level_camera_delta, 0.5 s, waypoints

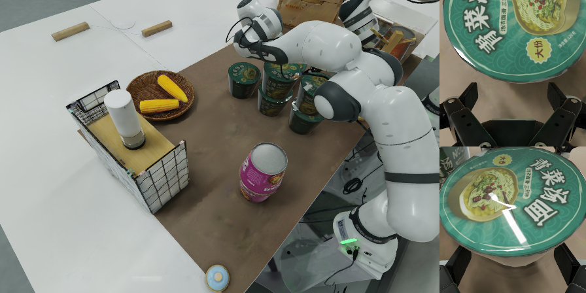R 408 694 901, -78 58 -25, -27 7 96, 88. L 291 701 884, 50 86 3, 14 -5 -99, 88. Camera 755, 6 83 55, 100 -7 0

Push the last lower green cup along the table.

R480508500502504499500 L500500500500500500499
